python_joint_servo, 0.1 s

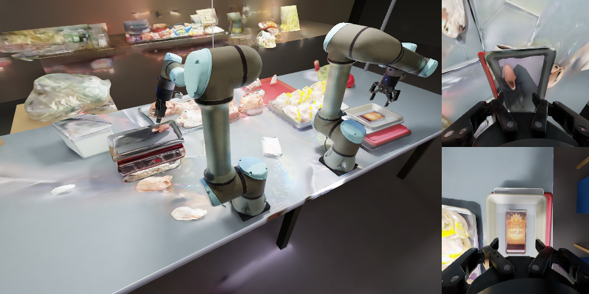R joints 0 -100 117 -107 -90 -177, 132 -683 215, 0 1 -100, -100 5 0, 88. L joints 90 -83 102 -110 -66 -83, 524 524 231, 0 41 -91, -99 10 5, 72. Camera -483 666 813, 70 -35 -63, -45 -89 0
right.servo_j([-0.005, -1.745, 2.044, -1.870, -1.570, -3.087])
right.gripper.move(0.088)
left.servo_j([1.564, -1.447, 1.781, -1.913, -1.150, -1.451])
left.gripper.move(0.072)

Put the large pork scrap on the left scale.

left.servo_j([1.606, -1.496, 1.753, -1.855, -1.171, -1.280])
left.gripper.move(0.083)
